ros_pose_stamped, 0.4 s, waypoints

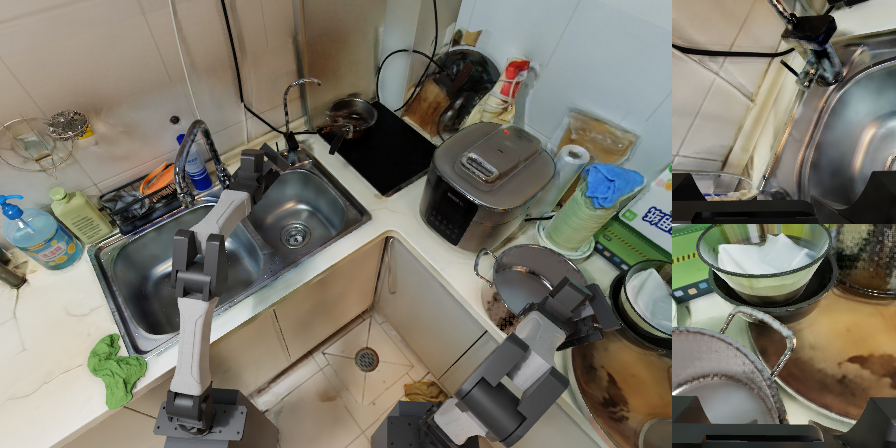R 232 -572 78, 17 -78 -60, -98 -18 -4, 50. L 649 263 88, 83 16 -53, -25 -74 -63, 52. Camera -100 -49 952, 57 3 -82, 6 -100 0
right_pose: {position: {x: 0.2317, y: -0.5716, z: 0.0775}, orientation: {x: 0.682, y: -0.579, z: 0.355, w: 0.270}}
right_gripper: {position: 0.0497}
left_pose: {position: {x: 0.6486, y: 0.2631, z: 0.0884}, orientation: {x: -0.831, y: 0.273, z: -0.422, w: 0.238}}
left_gripper: {position: 0.0522}

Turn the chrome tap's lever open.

right_pose: {position: {x: 0.2306, y: -0.5698, z: 0.0698}, orientation: {x: 0.690, y: -0.578, z: 0.346, w: 0.264}}
right_gripper: {position: 0.0500}
left_pose: {position: {x: 0.6529, y: 0.2645, z: 0.0940}, orientation: {x: -0.827, y: 0.275, z: -0.430, w: 0.235}}
left_gripper: {position: 0.0517}
